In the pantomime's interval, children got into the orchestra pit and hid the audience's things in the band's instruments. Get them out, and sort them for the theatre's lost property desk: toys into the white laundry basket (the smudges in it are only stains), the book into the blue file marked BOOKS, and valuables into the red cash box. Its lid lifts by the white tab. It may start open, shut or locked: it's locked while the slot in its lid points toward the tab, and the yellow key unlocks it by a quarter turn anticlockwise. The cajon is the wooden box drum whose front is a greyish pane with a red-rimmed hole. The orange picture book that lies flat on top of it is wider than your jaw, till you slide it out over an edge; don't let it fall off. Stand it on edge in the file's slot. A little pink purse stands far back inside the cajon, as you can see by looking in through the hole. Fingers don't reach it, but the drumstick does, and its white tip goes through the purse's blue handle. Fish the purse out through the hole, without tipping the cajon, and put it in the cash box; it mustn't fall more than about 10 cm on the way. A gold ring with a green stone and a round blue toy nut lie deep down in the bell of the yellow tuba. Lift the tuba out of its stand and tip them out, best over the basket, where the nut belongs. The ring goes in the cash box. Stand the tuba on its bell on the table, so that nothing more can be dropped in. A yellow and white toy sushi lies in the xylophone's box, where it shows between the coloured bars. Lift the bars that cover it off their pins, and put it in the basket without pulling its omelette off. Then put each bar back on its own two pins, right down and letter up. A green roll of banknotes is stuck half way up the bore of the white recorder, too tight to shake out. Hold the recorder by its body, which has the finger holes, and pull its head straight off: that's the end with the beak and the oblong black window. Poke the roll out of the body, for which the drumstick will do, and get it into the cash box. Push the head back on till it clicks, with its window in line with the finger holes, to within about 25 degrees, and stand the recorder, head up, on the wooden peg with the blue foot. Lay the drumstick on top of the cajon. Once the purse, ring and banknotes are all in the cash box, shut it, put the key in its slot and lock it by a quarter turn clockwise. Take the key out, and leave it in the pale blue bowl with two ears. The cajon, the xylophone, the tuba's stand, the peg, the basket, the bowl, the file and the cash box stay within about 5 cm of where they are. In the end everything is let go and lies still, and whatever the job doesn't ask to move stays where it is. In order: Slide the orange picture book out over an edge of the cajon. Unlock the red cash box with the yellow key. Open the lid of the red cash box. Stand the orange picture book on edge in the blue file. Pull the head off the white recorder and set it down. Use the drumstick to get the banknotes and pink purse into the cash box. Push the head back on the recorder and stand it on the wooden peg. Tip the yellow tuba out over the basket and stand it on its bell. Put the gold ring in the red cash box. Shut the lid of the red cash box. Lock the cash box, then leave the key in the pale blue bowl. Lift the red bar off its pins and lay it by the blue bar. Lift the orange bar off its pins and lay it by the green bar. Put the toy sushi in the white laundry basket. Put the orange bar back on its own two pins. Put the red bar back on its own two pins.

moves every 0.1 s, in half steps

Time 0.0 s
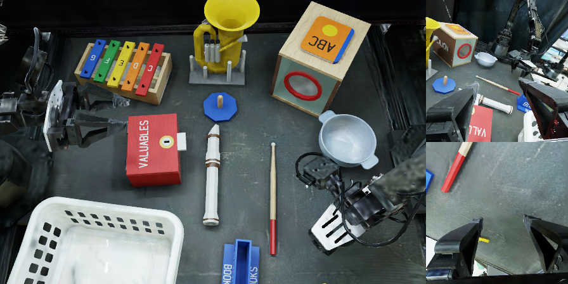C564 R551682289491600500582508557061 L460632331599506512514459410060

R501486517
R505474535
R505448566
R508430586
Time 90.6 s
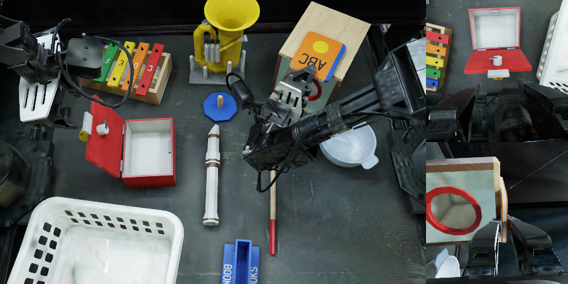C564 R547652366552496586498400496007 L438639335527596504507502400054

R497506499
R497506499
R499506498
R497506499
R497506499
R497506499
R494490492
R491472484
R490442483
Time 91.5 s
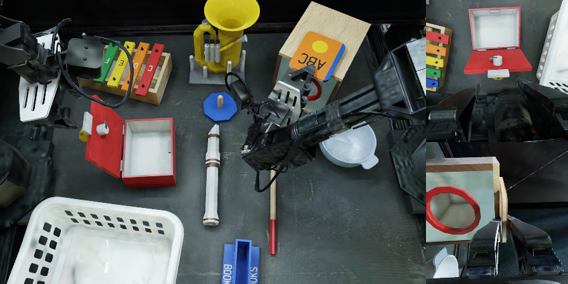C564 R546651366552496585497400498007 L438639335527596504507502400054

R490412483
R491394484
R495388489
R495384489
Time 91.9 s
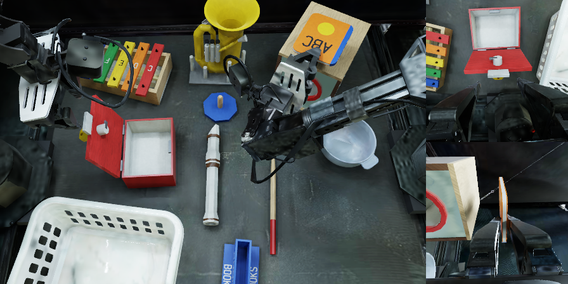C564 R545635364553496585496400498007 L438639335527596504507502400054

R498380490
R499416492
R499454492
R498480495
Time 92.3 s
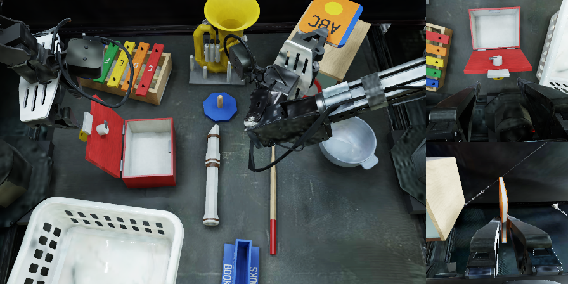C564 R545624364553496585497400498007 L438639335527596504507502400054

R498486495
R499490494
R499494498
hold
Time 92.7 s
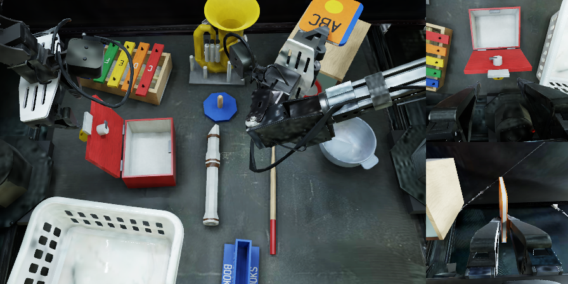C564 R545622363552497586498400498007 L438639335527596504507502400054

hold
R499502498
R495508494498500510494
R489520485495502518494
R478532475492502530494
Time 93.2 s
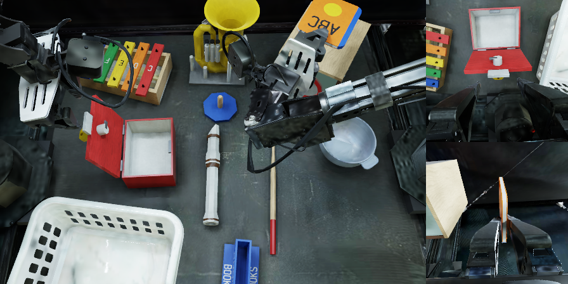C564 R544623362552502585506400499007 L438639335527596504507502400054

R469544466488504538494
R460556454485504544494
R454564442481508550494
R447570430476510554494
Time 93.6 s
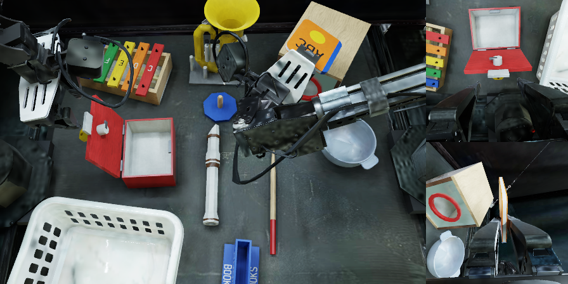C564 R537631353551526582536407507007 L438639335527596504507502400054

R441572417473514558494
R436572401471518559494
R432570386468522560494
R430566373465526559494
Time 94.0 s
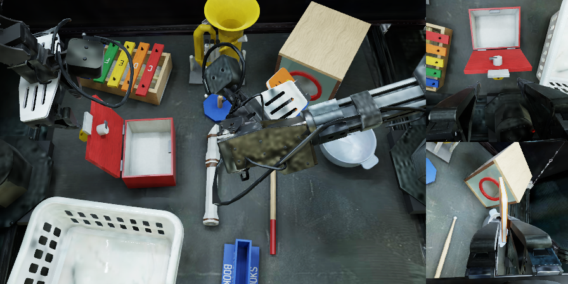C564 R525640336543557569570430514007 L438639335527596504507502400054

R430558363462528557494
R432550353457530552494
R437540344456532548494
R443528342455532542494
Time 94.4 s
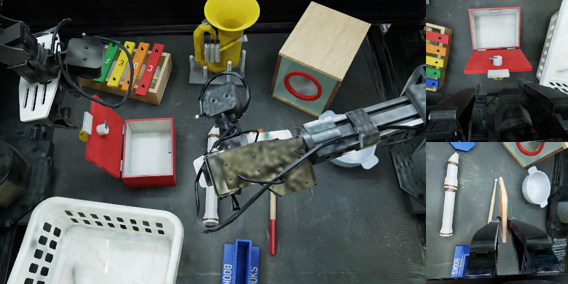C564 R514646311530584545592462510007 L438639335527596504507502400054

R451518342456532533494
R458510348455530527494
R466502360457528521494
R473496372462526517494
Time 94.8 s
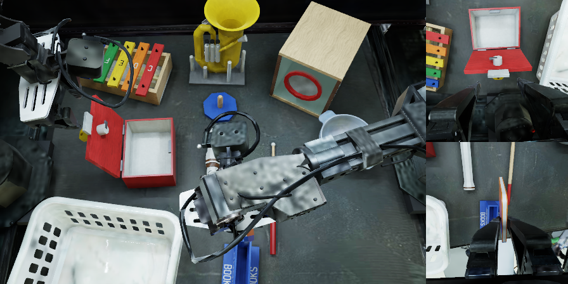C564 R507645286519597518598481498007 L438639335527596504507502400054

R482492385464522512494
R488492405470516507494
R492496427477512503494
R494502452485508500494
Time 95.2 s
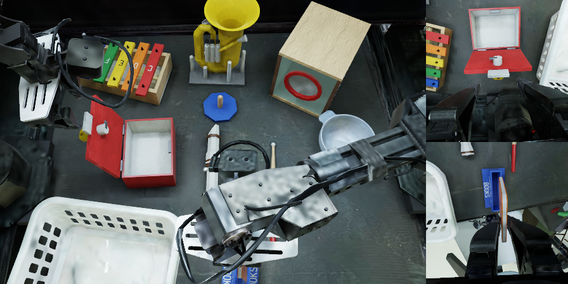C564 R505642272515599501598485491007 L438639335527596504507502400054

R495506474491504500494
R497510488
R497510493
R498510495
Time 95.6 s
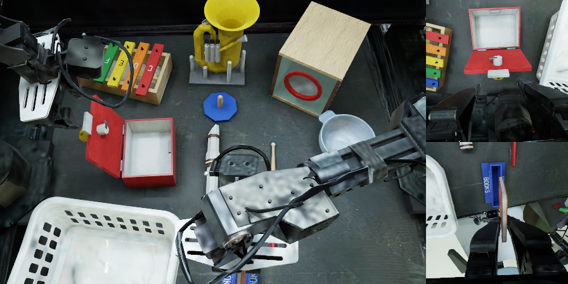C564 R504642270514599499598486490007 L438639335527596504507502400054

R499510494
R499510494
R498510496
R499508498
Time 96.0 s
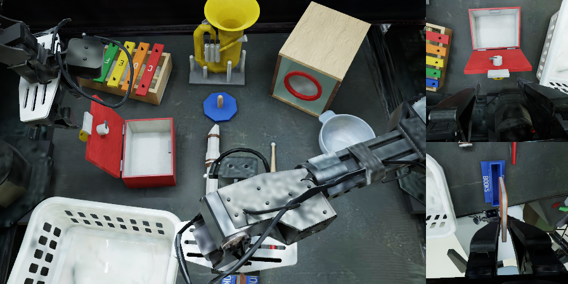C564 R504643270515599498598485490007 L438639335527596504507502400054

hold
hold
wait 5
R504506500
R507510501
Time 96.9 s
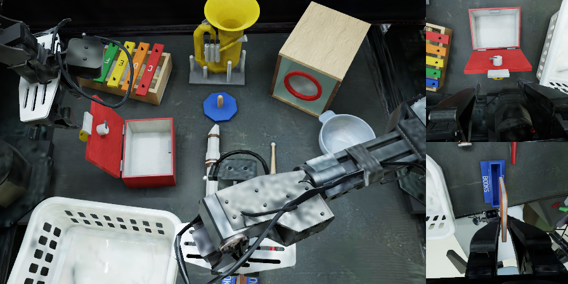C564 R504645269516599498598484490007 L438639335527596504507502400054

R508516499498502501494
R507516497
R505510496495502504494
R503510497496502506494
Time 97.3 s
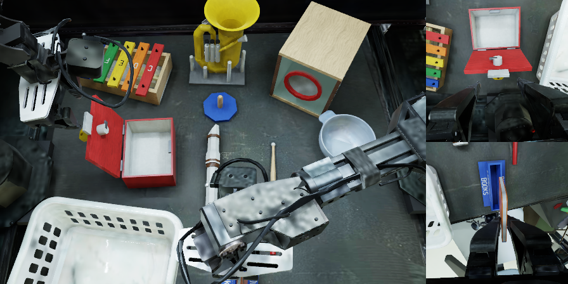C564 R505650269517599498598483489007 L438639335527596504507502400054

R503510492496502506494
R504510494495502504494
R504510494
R504508494
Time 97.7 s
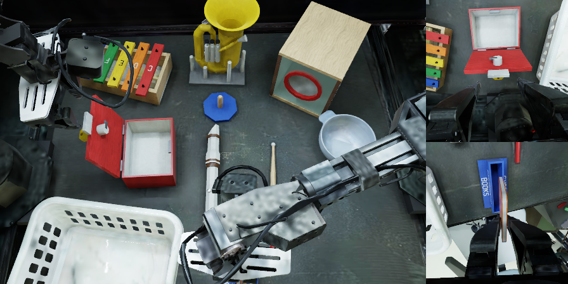C564 R505656268516599496598484487007 L438639335527596504507502400054

R501508497
R501506497
R502506495
R503506497
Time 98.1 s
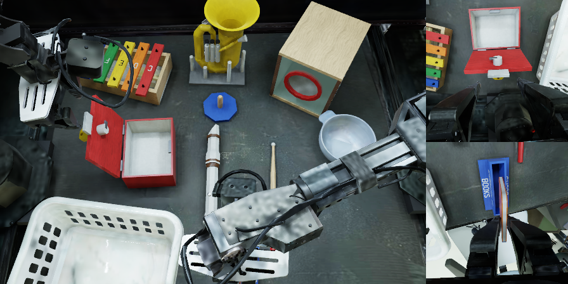C564 R505660268515599495598484487007 L438639335527596504507502400054

R505506496
R505504496
R503504497
R505502496
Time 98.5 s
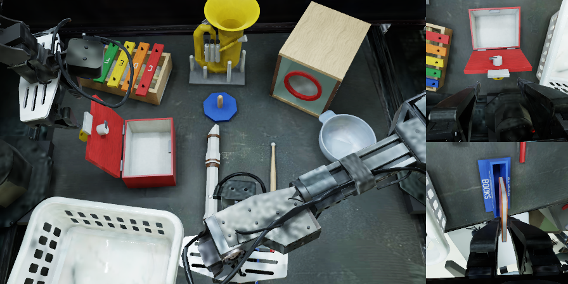C564 R505662268515599495598485487007 L438639335527596504507502400054

R503502497
R505504496
R505502496
R505500498
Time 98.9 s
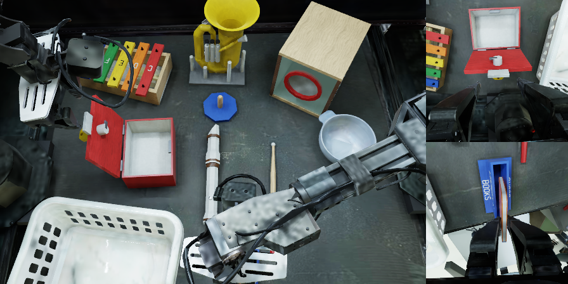C564 R505664268515599495598485486007 L438639335527596504507502400054

R504500498
R505502496
R503504497
R503502497
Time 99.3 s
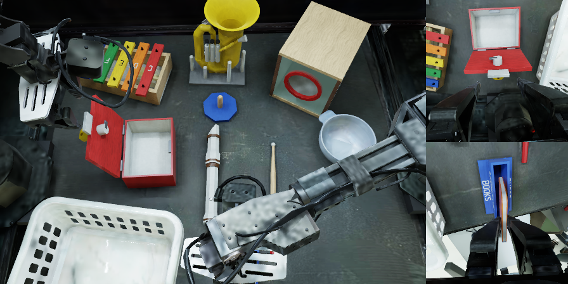C564 R505665268514599495598485486007 L438639335527596504507502400054

R504506498
R503506497
R505508496
R504504498
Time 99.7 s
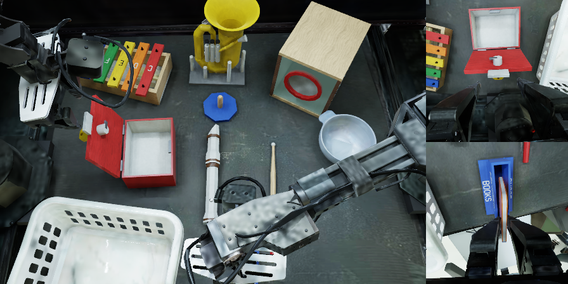C564 R505666268514599495598485486007 L438639335527596504507502400054

R505504498
R505502498
R503500497
R503498497
R503496497
R504498498
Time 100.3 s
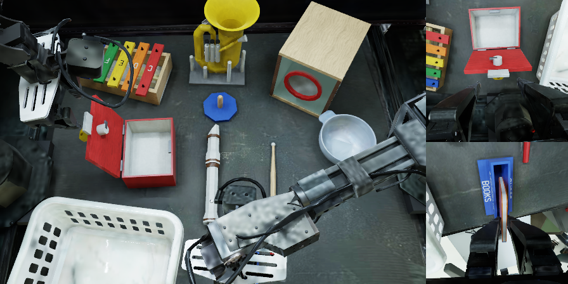C564 R505667268514599495598485487007 L438639335527596504507502400054

hold
hold
R502498499501500502516
R500500500501500502516
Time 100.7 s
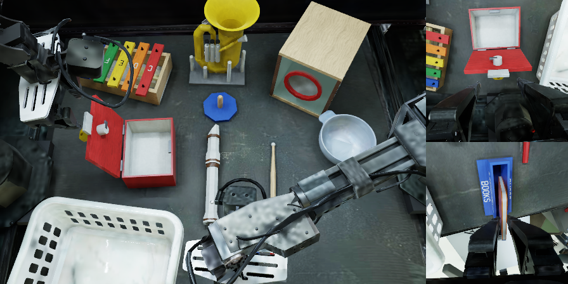C564 R505667268514599495598485487015 L438639335527596504507502400054

R500496500499500503512
R498494501
R498492501
R498492501
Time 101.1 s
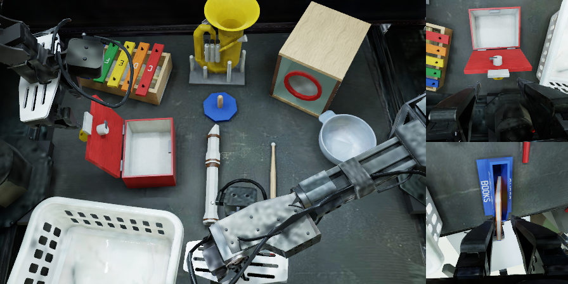C564 R506667268514599495598486487021 L438639335527596504507502400054

R498494501
hold
hold
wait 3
R497478503
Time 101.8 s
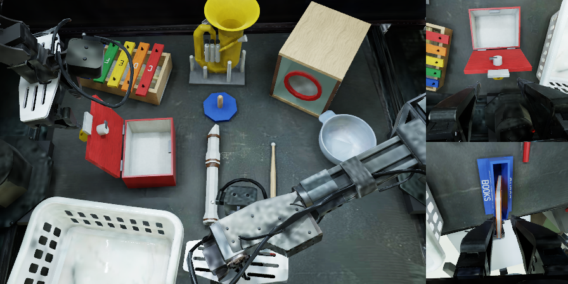C564 R505667267513599495598486487021 L438639335527596504507502400054

R495452502
R490412513
R486382524
R484386553498502501514
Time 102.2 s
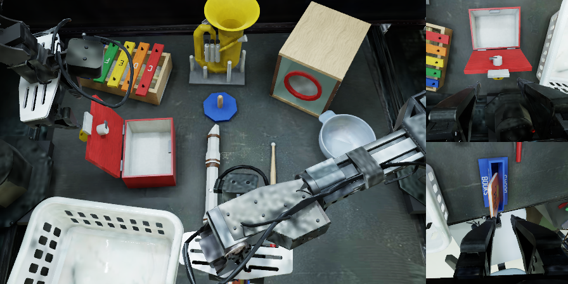C564 R505653269514599495598485488024 L438639335527596504507502400054

R481404576501502502514
R479414599501502502520
R478414608501502502513
R483442575501502502507
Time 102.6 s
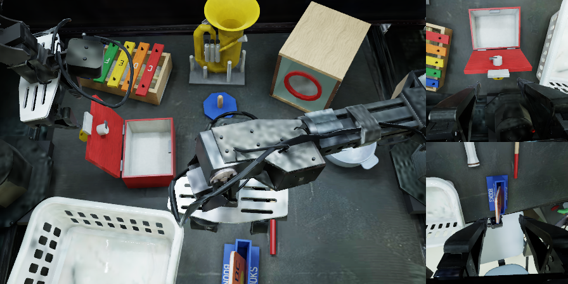C564 R502638285514599495598485488047 L438639335527596504507502400054

R490470537
R495490509
R497496499
hold
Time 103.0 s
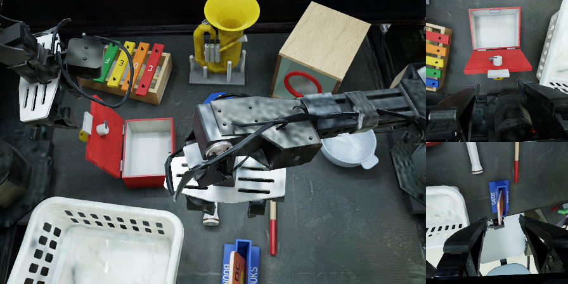C564 R501636288514599495598486487047 L438639335527596504507502400054

hold
hold
hold
R499504498
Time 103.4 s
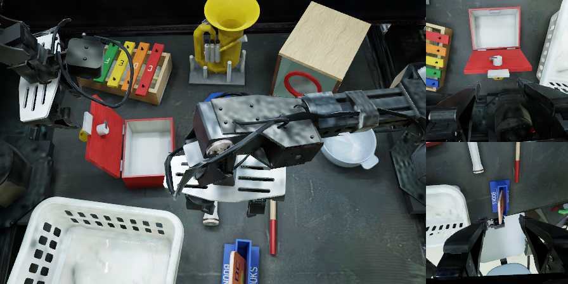C564 R501635288513599495598486487047 L438639335527596504507502400054

R502506499
R499506498
R502506499
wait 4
R498508505497500499500
R486522524493498499500
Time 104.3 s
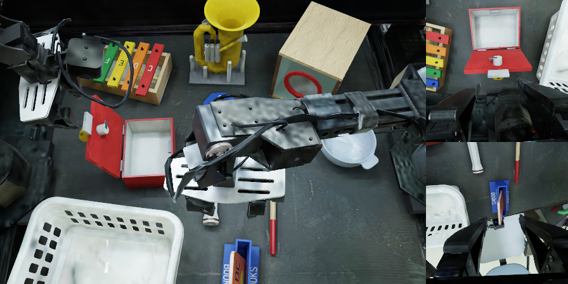C564 R501637287514599494598486489047 L438639335527596504507502400054

R474546551486494498500
R463570584480494496500
R458592613474496496500
R461606629471498500500
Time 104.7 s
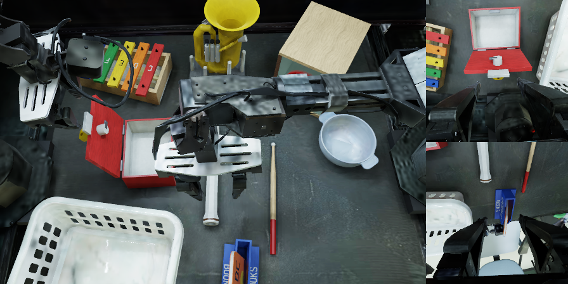C564 R496648300515597483599484499047 L438639335527596504507502400054

R468612639469502505500
R479612645468504508500
R491608642470508511500
R501598631473510514500
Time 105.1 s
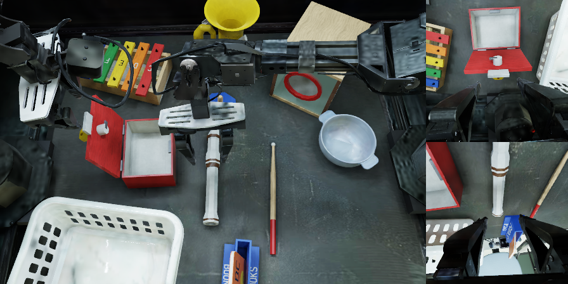C564 R492667324510594466599490502047 L438639335527596504507502400054

R508584612478512514500
R510564587483510512500
R508542558490508507500
R507522530495506502500
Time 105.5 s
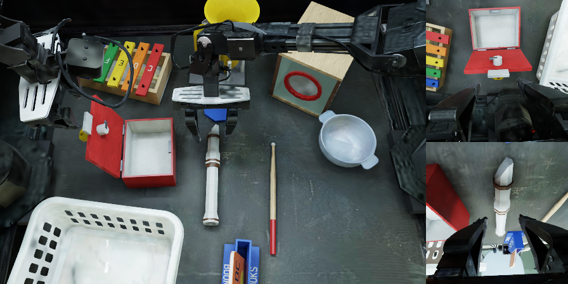C564 R494676338502591458600497498047 L438639335527596504507502400054

R502512510
R502506504
R499504503
R499504503
R500504504
